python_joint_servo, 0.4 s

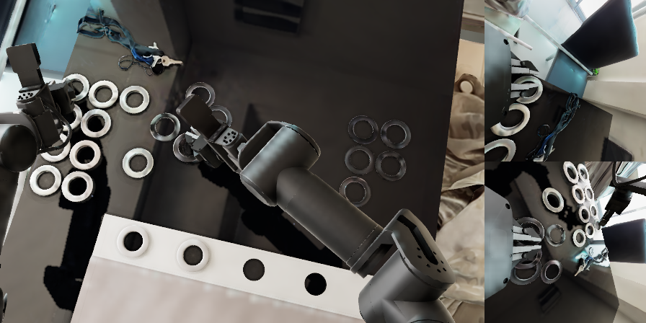R joints -49 -4 73 -68 -42 41 3, 463 170 25, 30 59 -75, 89 -46 0, 11. L joints -9 35 3 -83 53 44 27, 506 488 26, 61 28 -74, 42 -91 0, 21. Camera 185 3 968, 25 6 -97, 22 -98 0
right.servo_j([-0.856, -0.070, 1.281, -1.191, -0.729, 0.707, 0.052])
right.gripper.move(0.011)
left.servo_j([-0.154, 0.608, 0.045, -1.455, 0.931, 0.775, 0.475])
left.gripper.move(0.021)

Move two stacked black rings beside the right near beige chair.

right.servo_j([-0.865, -0.187, 1.210, -1.452, -0.907, 0.862, -0.151])
right.gripper.move(0.000)
left.servo_j([-0.116, 0.658, 0.099, -1.646, 1.033, 0.929, 0.534])
left.gripper.move(0.030)
